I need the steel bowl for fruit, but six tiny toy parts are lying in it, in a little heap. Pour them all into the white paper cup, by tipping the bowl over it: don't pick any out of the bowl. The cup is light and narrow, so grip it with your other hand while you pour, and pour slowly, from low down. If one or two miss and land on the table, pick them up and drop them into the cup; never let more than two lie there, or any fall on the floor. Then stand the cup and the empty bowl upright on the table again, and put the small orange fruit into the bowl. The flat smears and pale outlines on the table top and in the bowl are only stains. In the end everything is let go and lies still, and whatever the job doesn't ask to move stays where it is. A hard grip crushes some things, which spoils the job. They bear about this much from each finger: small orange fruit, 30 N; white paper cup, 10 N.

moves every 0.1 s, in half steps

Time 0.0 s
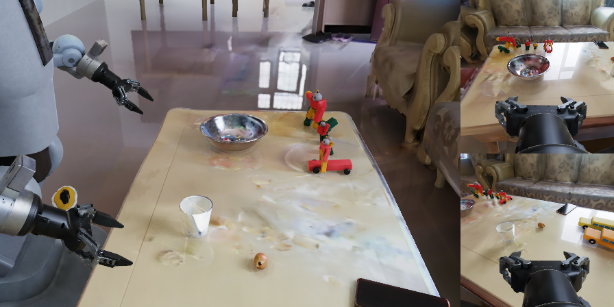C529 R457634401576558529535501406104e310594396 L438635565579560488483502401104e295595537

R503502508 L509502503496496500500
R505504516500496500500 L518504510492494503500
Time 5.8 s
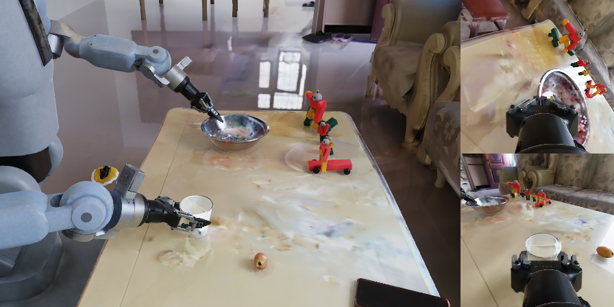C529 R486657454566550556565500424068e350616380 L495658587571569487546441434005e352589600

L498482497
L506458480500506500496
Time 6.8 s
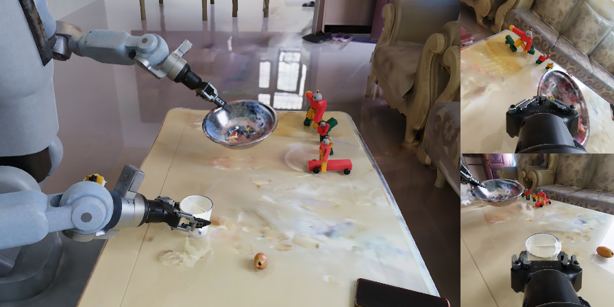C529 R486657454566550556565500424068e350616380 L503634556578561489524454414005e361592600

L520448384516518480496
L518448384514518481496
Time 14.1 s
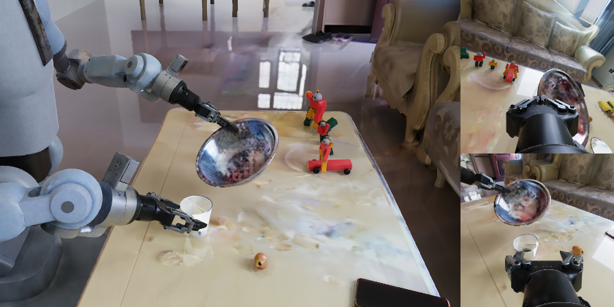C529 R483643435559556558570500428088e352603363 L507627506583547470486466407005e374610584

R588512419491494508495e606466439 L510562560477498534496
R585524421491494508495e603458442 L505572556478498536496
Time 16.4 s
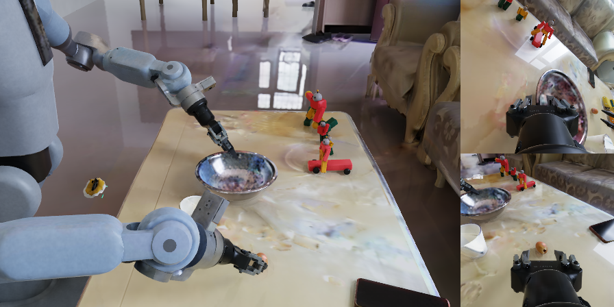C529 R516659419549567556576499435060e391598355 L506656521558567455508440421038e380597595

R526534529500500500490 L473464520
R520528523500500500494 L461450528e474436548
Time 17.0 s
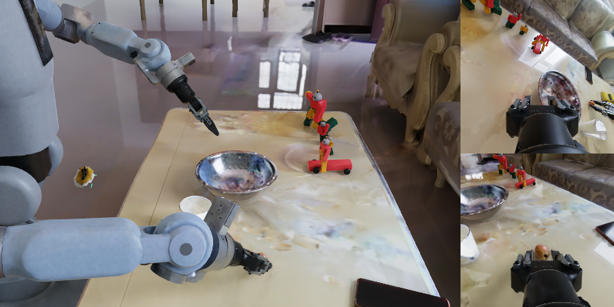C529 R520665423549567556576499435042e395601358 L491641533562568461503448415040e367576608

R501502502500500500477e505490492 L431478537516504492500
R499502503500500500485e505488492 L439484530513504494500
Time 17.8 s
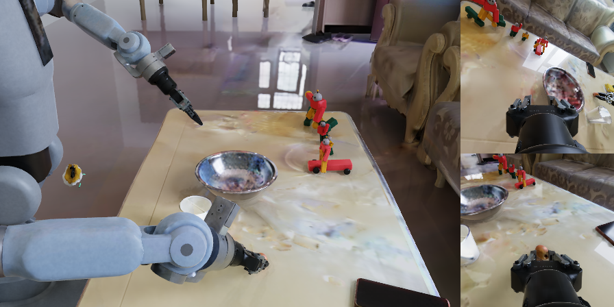C529 R520665423549567556576500435028e396600358 L480637539565568466498456410040e359558613

L495504503
L495504503
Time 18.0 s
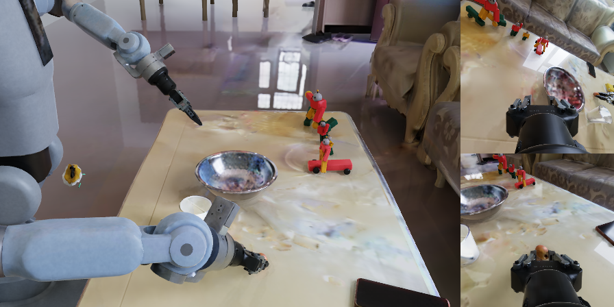C529 R520665423549567556576500435028e396600357 L480638539565568466498456410040e359557613

hold
hold
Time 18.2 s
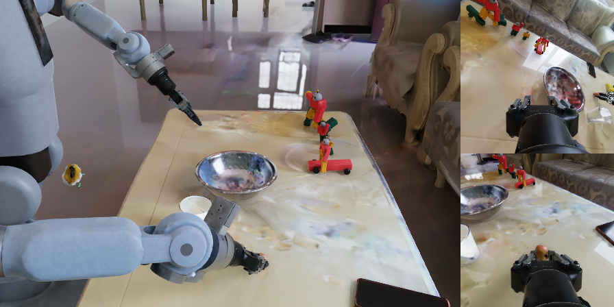C529 R520665423549567556576499435028e396600357 L480638539565568466499456410040e359557613

hold
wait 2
R499486506
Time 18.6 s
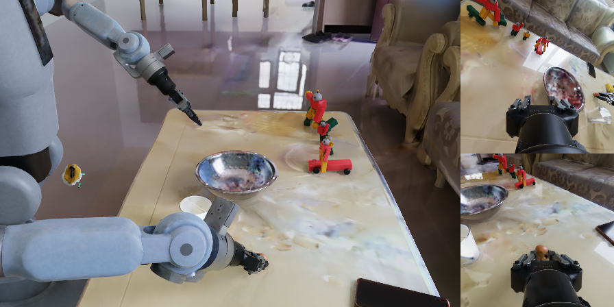C529 R519665424549567556576500435028e396600357 L480638539565568466499456410040e359557613

R499472510
R498442534
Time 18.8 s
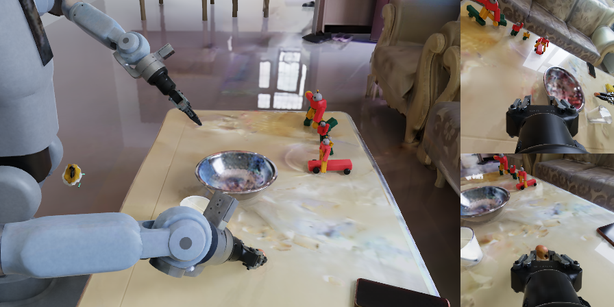C529 R519662425548567556576500435028e395600357 L480638539565568466499456410040e359557613

R497420554
R493420593
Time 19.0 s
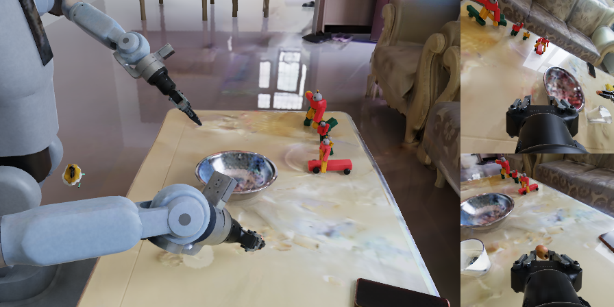C529 R518654431549568555575500434028e396600357 L480638539565568466499456410040e359557613

R490436614e525512520
R482458631e545488504
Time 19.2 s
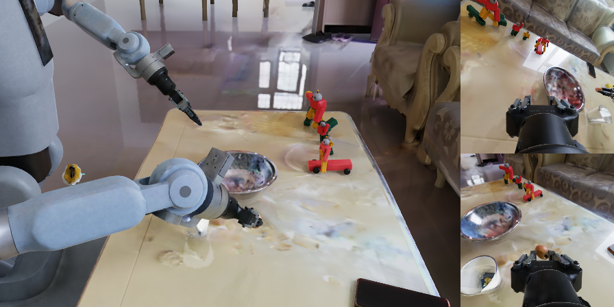C529 R517650440549567556575500434028e398601359 L479638539565568466499456410040e359557613

R482472631
R482480626
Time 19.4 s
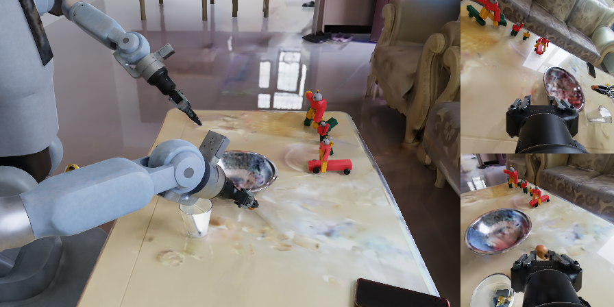C529 R515647457549567556575500434028e406597358 L479638539565568466499456410040e359557613

R480480627
R482482626
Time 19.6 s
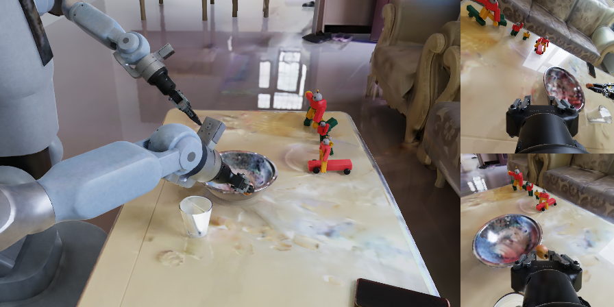C529 R513646469549567556575500434028e414594360 L479638539565568466499456410040e359557613

R481484629
R482506623
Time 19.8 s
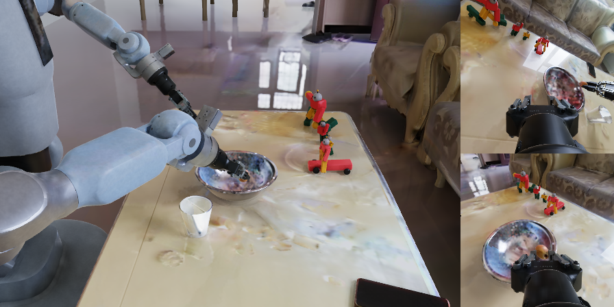C529 R511645483549567556575500434028e422594365 L480638539565568466499456410040e359557613

R484528618
R485564591
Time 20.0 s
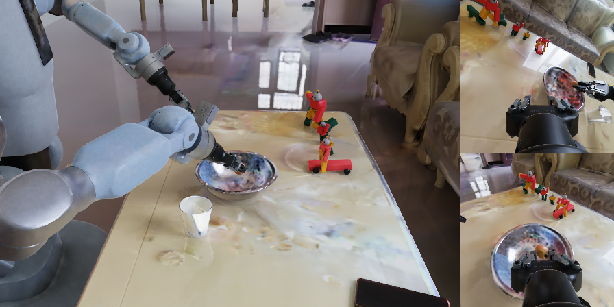C529 R509649495549566557576499435028e426598373 L480638539565568466499456410040e359557613

R495580565e527520549
R499578532e525500527
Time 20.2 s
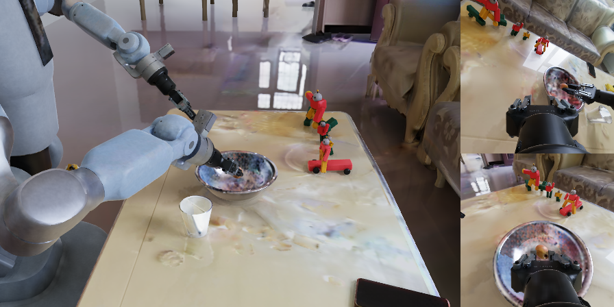C529 R508657501549566557576500435028e428600377 L480638539565568466499456410040e359557613

R504556517
R507530507
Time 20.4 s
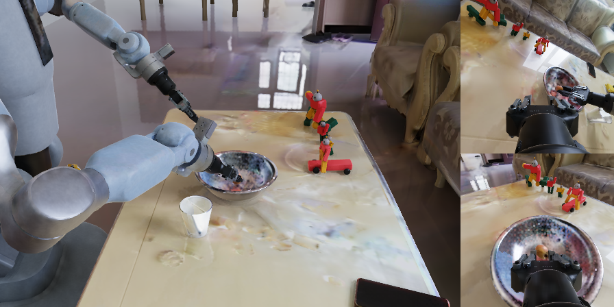C529 R508662502549567557576500435028e429600379 L480638539565568466499456410040e359557613

R503518505
R503508501e515484497
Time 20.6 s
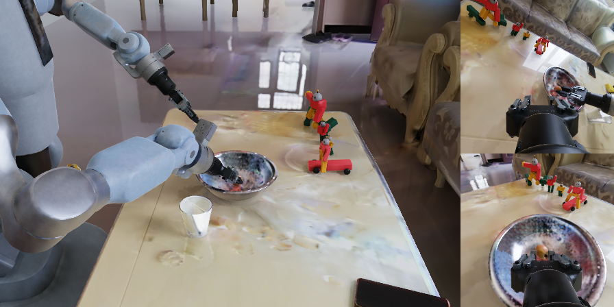C529 R508664503549566557576500435028e430600379 L480638539565568466499456410040e359557613

Re515482497
R505498497
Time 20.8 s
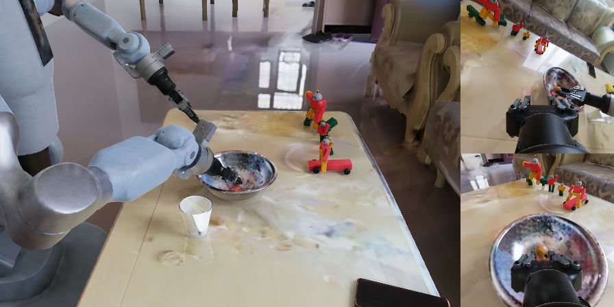C529 R508664503549567557576500435028e431598379 L480638539565568466499456410040e359557613

R504498500
R504498500
R504498500
R504498500
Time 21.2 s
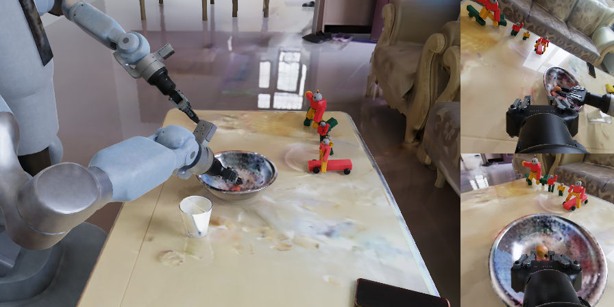C529 R508664502549567556576500435028e431598379 L480638539565568466499456410040e359557613

hold
hold
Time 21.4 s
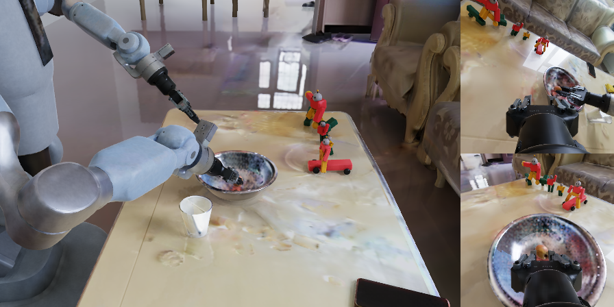C529 R508664502549567556576499435028e431598379 L480638539565568466499456410040e359557613

hold
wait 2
R498500501500500500526
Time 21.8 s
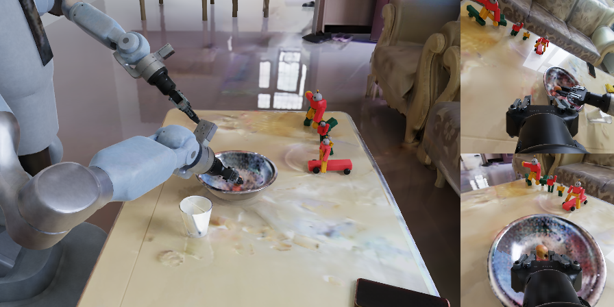C529 R509664502549567556576499435031e431598379 L480638539565568466499456410040e359557613

R500502500500500500526
R498502501500498500518
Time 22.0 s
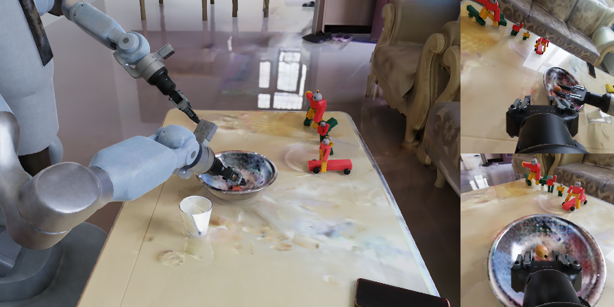C529 R508664503549567556576499435051e431598379 L480638539565568466499456410040e359557613

R498500501500498500505
hold
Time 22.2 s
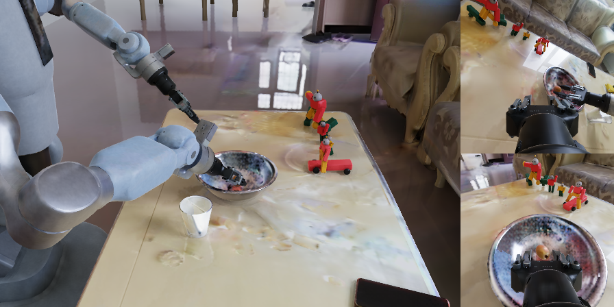C529 R508664503549567557576499435053e431598379 L480638539565568466499456410040e359557613

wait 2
R497490495
R492478491
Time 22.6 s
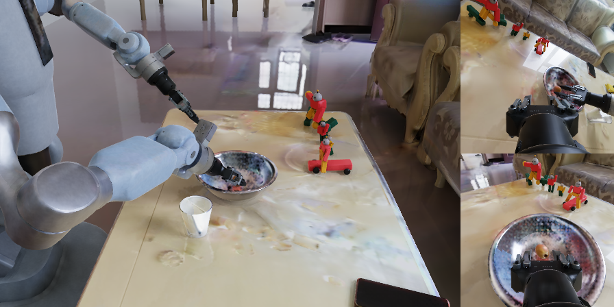C529 R508663502548567556576499435053e431597378 L480638539565568466499456410040e359557613

R484448482503500498500
R478426476507500496500e497456452
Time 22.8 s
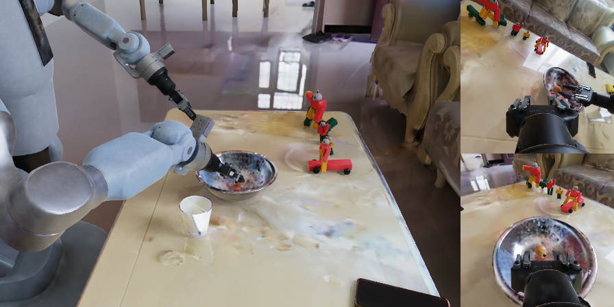C529 R506657499549566557576500435053e430595374 L480638539565568466499456410040e359557613

R470412472510500493500e489450438
R467406471513498487500
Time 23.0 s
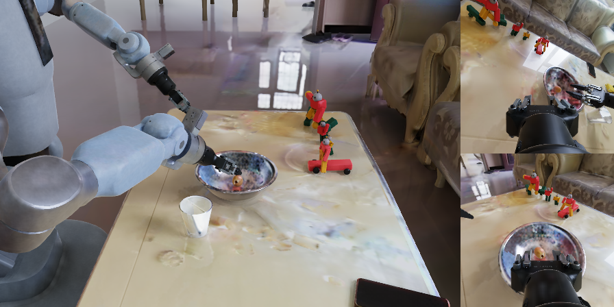C529 R504648495552562559576499435053e428590368 L480638539565568466499456410040e359557613

R469416477514498489500
R471432481512498492500
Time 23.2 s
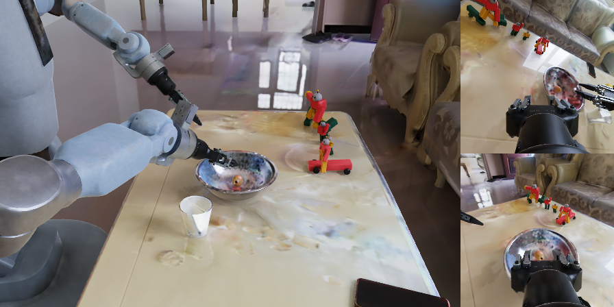C529 R502642493554558561576499435053e426587363 L480638539565568466499456410040e359557613

R479452490508498495500
R484470494
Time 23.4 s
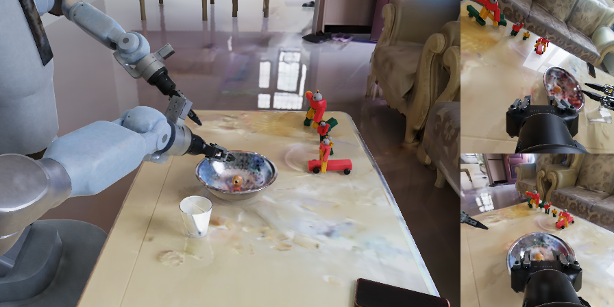C529 R500636491555555564576499435053e423585360 L480638539565568466499456410040e359557613

R490486499e502484492
R497494502e505488497
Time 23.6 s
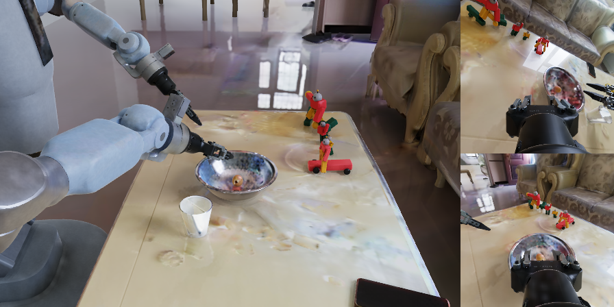C529 R499635491554554564576500435053e423584359 L480638539565568466499456410040e359557613

hold
hold
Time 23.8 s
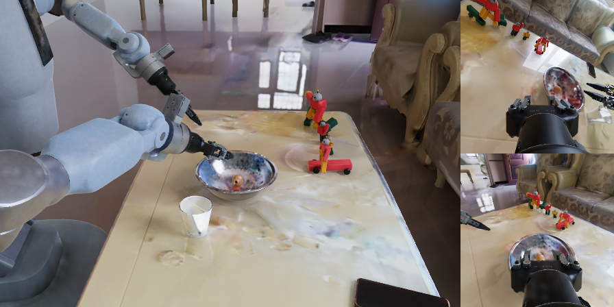C529 R499635491554554564576500435053e423583359 L480638539565568466499456410040e359557613

hold
hold
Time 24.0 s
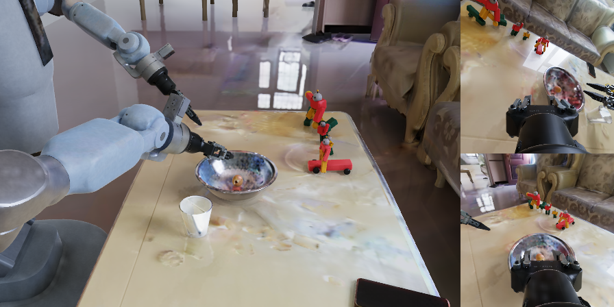C529 R499635491554554564576500435053e423583359 L480638539565568466499456410040e359557613

hold
hold
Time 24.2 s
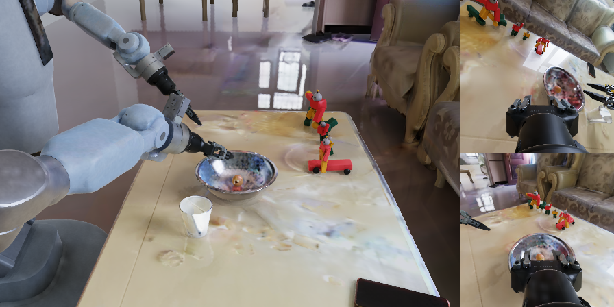C529 R499635491554554564576500435053e424583359 L480638539565568466499456410040e359557613

hold
hold
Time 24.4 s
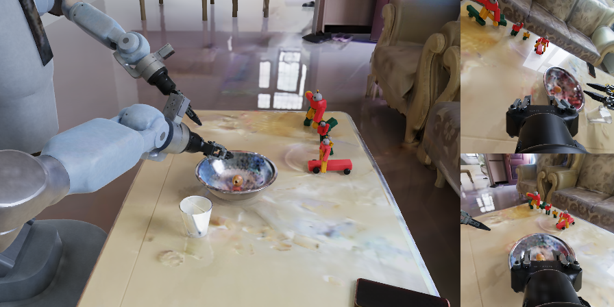C529 R499635491554554564576500435053e424583359 L480638539565568466499456410040e359557613

hold
hold
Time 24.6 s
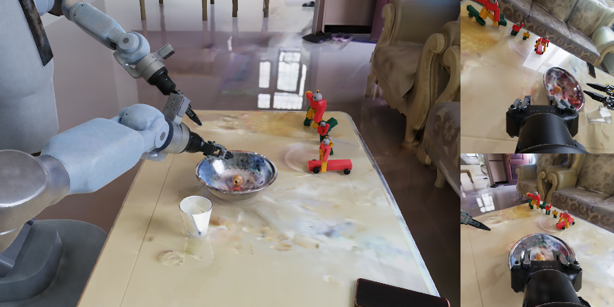C529 R499635491554554564576500435053e424583359 L480638539565568466499456410040e359557613

hold
hold
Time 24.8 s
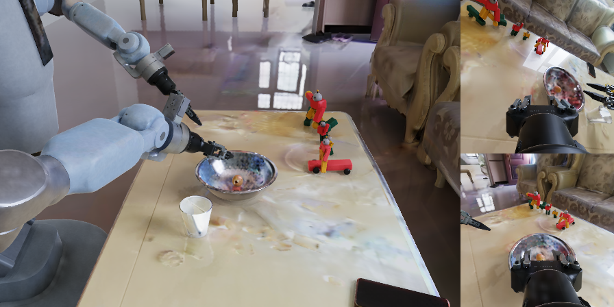C529 R499635491554554564576500435053e424583359 L480638539565568466499456410040e359557613

done
